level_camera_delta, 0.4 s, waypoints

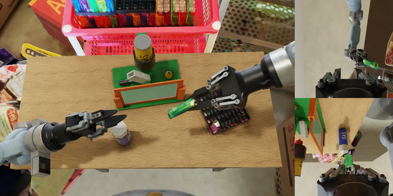R 70 601 200, -83 52 -18, 17 -7 -98, 21. L -90 584 173, 89 -43 16, 44 89 -7, 33. Camera 1364, -4 94 34, 100 4 0

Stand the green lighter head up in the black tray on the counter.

R547530511508494479479 L494505498499500500501
